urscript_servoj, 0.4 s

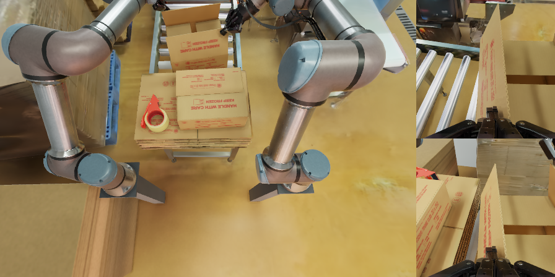R joints 90 -69 83 -98 -48 79, 610 -89 1114, -9 67 -74, 99 15 2, 1. L joints 74 -54 63 -116 -121 -118, 767 177 1107, 9 -55 -83, -99 -15 -1, 0. Camera -182 -2 1822, 36 -1 -93, -2 -100 0
servoj([1.5751, -1.2023, 1.4481, -1.7063, -0.8363, 1.3867]) # right
rq_move(253) # right
servoj([1.2887, -0.9352, 1.0985, -2.0195, -2.1081, -2.0610]) # left
rq_move(254) # left

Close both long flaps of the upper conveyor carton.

servoj([1.5834, -1.1152, 1.3548, -1.7068, -0.8346, 1.3974]) # right
rq_move(255) # right
servoj([1.2660, -1.0138, 1.2586, -2.1163, -2.1003, -2.0852]) # left
